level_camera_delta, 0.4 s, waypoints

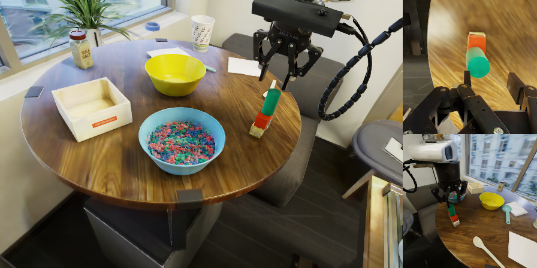R 190 257 483, -1 100 1, -85 -2 52, 50. Camera 396, 7 67 74, 99 -10 0

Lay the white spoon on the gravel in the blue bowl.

R544533597498490499496
